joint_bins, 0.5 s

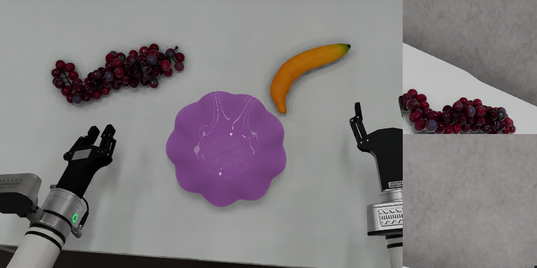R joints 25 116 35 19 -120 -62 -5, 525 -232 178, 97 23 2, 22 -95 23, 63. L joints 16 -119 108 79 -158 -6 116, 436 224 111, 92 -15 -35, 4 -87 50, 29. Camera 180 10 984, 30 5 -95, 15 -99 0

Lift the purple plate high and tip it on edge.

128 128 128 128 128 128 128 255 140 152 172 173 96 175 98 112
